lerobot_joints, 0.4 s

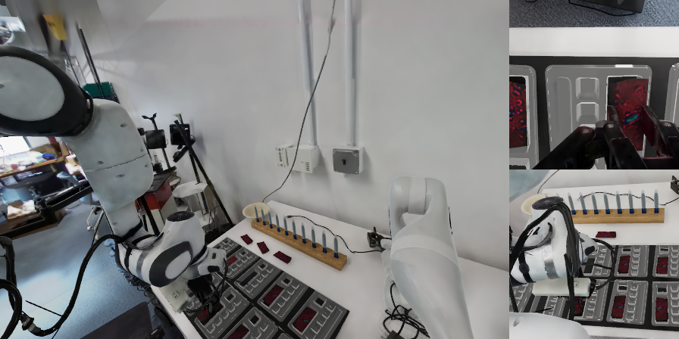R joints 12 23 4 -155 -10 178 13, 357 116 38, -2 1 -100, -20 98 1, 27. Camera 290 -402 644, 50 80 -34, 81 -57 -16
{"j1.pos": 11.7, "j2.pos": 23.2, "j3.pos": 3.6, "j4.pos": -155.3, "j5.pos": -9.8, "j6.pos": 178.1, "j7.pos": 13.3, "grip.pos": 31}

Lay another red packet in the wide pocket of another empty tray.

{"j1.pos": 13.9, "j2.pos": 23.4, "j3.pos": 1.7, "j4.pos": -155.2, "j5.pos": -9.9, "j6.pos": 179.3, "j7.pos": 14.8, "grip.pos": 0}
